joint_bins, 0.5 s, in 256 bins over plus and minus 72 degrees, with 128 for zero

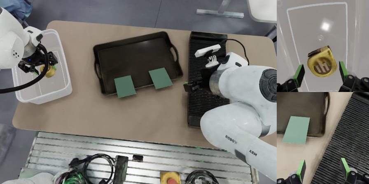R joints 19 -16 6 -153 6 167 -6, 472 -192 131, 44 20 -88, 46 -89 3, 75. L joints -3 3 10 -135 0 138 -18, 504 467 34, 1 0 -100, 45 -89 0, 77. Camera 149 2 762, 37 4 -93, 11 -99 0

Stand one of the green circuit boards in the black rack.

134 133 122 138 160 115 143 177 128 114 128 137 131 105 126 238
